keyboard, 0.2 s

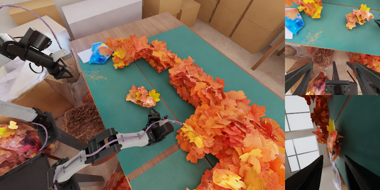R 54 764 363, -13 23 96, -6 97 -24, 45. L -399 519 486, 39 88 28, 60 -1 -80, 90. Camera 838, 0 84 54, 100 0 0

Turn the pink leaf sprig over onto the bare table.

R> r1 w12 l1 x1
